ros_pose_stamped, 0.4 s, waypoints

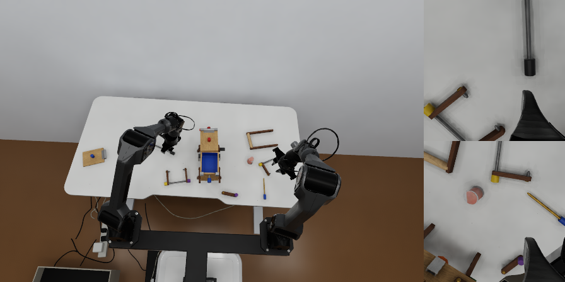R 273 -317 191, 15 20 -97, -81 -54 -24, 27. L 392 169 97, 5 9 -99, 88 -48 0, 37. Camera -146 -27 1200, 47 0 -89, 5 -100 2
right_pose: {position: {x: 0.2729, y: -0.3175, z: 0.1906}, orientation: {x: -0.877, y: 0.463, z: -0.021, w: 0.125}}
right_gripper: {position: 0.0266}
left_pose: {position: {x: 0.3924, y: 0.1690, z: 0.0971}, orientation: {x: -0.858, y: -0.512, z: -0.044, w: 0.024}}
left_gripper: {position: 0.0368}

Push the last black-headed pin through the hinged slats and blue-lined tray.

right_gripper: {position: 0.0277}
left_pose: {position: {x: 0.3940, y: 0.1688, z: 0.0739}, orientation: {x: -0.833, y: -0.551, z: -0.037, w: 0.023}}
left_gripper: {position: 0.0360}
